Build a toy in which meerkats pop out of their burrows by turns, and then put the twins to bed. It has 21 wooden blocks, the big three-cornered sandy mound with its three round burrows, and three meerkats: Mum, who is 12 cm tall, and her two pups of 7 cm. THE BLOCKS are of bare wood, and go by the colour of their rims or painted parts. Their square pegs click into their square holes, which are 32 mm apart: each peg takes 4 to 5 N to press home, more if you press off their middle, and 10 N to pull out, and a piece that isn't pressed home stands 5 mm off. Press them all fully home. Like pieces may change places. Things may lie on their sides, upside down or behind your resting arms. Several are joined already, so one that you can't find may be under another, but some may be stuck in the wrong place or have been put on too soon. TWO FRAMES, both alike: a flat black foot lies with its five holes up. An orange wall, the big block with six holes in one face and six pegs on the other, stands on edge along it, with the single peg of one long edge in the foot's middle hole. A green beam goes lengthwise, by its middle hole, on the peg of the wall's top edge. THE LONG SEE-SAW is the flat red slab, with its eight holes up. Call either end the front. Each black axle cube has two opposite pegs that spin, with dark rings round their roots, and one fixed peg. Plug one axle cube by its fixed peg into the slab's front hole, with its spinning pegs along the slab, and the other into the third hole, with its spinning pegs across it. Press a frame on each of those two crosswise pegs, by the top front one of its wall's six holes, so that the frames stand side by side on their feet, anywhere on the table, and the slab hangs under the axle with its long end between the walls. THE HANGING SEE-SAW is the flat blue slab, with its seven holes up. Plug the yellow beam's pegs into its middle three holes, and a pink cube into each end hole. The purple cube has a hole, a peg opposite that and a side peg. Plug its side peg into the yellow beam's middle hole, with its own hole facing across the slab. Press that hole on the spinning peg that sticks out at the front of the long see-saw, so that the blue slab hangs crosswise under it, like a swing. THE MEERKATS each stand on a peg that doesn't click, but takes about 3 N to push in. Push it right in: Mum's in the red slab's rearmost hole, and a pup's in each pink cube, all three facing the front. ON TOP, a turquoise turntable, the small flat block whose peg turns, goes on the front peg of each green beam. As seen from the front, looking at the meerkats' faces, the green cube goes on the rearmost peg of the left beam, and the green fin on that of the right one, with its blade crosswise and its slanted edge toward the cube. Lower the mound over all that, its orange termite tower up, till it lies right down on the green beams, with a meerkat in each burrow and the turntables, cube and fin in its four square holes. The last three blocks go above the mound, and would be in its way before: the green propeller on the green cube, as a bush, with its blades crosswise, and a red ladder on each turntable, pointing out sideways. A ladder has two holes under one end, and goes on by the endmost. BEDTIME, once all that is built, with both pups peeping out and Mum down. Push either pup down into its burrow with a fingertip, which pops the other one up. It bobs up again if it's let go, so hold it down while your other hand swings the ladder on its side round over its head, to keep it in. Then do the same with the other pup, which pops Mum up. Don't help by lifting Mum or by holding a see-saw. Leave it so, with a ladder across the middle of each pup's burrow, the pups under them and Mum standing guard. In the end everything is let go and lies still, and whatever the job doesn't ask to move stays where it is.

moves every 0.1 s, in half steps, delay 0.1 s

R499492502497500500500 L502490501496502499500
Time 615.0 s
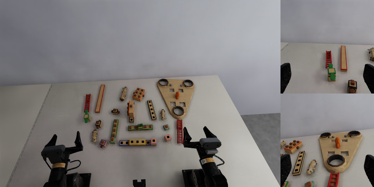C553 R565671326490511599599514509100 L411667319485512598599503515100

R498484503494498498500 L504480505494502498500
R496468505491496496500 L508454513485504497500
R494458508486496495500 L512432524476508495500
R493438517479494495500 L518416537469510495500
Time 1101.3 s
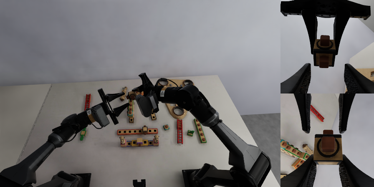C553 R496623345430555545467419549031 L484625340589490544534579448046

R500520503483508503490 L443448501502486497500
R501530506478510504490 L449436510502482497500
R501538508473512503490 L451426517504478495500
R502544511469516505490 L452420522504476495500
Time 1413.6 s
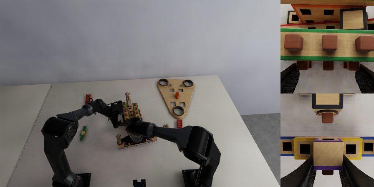C553 R494702321500600509597498522031 L469709361548587511522500403077

R485502507
R485500507
R486496502
R483492500
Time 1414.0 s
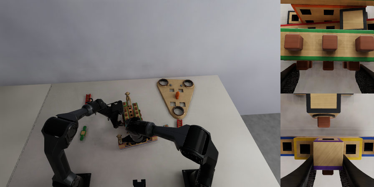C553 R495704322502600508597497523031 L469709361548587511522500403077

R483488500
R484488498
R484488498
R484488498
R484488498
R484488498
R484488498
R484488498
R488492496
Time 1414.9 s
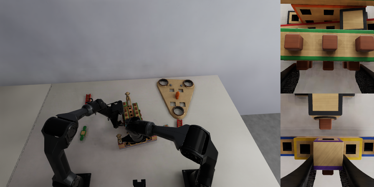C553 R494704322501600508597498523031 L469709361548587511522500403077

R492494497
R495496496
R497496498
R498498496
R498498496
R498498496
R497498498
R498498496
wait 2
R500500500503496502490
R502502504508492503490
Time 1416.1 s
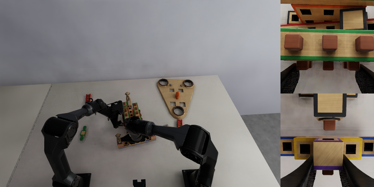C553 R493703322500600508597499523031 L469709361548587511522500403077

R504502505511488505490 L497500500
R505500506514484505490 L497502500500500497490
R504500508515484506490
R504500508515484506490
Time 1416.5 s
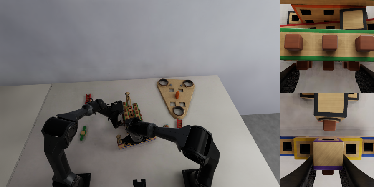C553 R494704323497599512596500528031 L469709361548587511522500402077

R503500510515484506490
R505500511516484504490
R501498508512488504490 L500502497
R501496506508492503490 L500504497
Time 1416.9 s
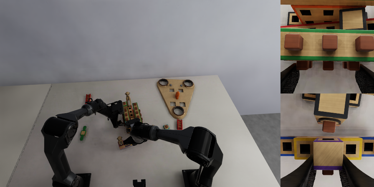C553 R495705324494598518594500535031 L469708361549587511522500402077

R499494504506496502490 L500504497
R499494502 L500504497
R499494502 L500504497
R502494501 L500504497
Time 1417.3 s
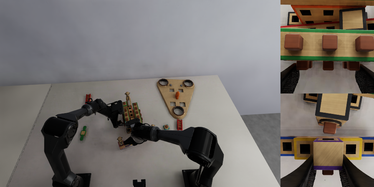C553 R495706324493598520593500537031 L469708361549587511522500402077

R502494501 L500502497
R500494503
R500494503
R500494503
R500494503
R500494503
R500494503
R499496502
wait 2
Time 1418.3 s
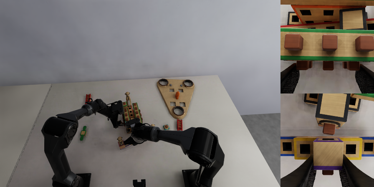C553 R495705324492598521593499537031 L469709361549587511522500402077

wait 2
R504498501499498502490
R509496501
R507496500
R504498501
